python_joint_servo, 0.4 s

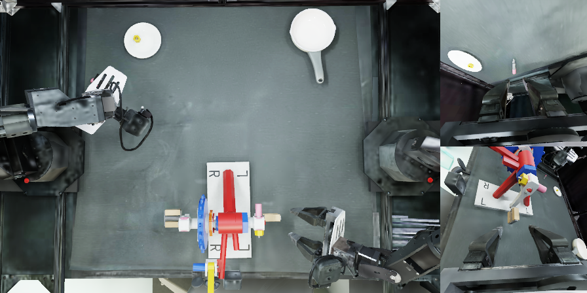R joints 57 -2 48 -72 57 95, -160 -168 102, 27 77 -58, 90 1 43, 60. L joints 19 -10 44 25 68 38, 157 299 89, 32 29 -90, -83 54 -13, 30. Camera -21 -3 832, 6 1 -100, 0 -100 -1
right.servo_j([0.997, -0.033, 0.836, -1.252, 0.997, 1.664])
right.gripper.move(0.060)
left.servo_j([0.330, -0.182, 0.770, 0.437, 1.182, 0.655])
left.gripper.move(0.030)

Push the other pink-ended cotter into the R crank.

right.gripper.move(0.062)
left.servo_j([0.421, -0.081, 0.773, 0.472, 1.154, 0.712])
left.gripper.move(0.029)
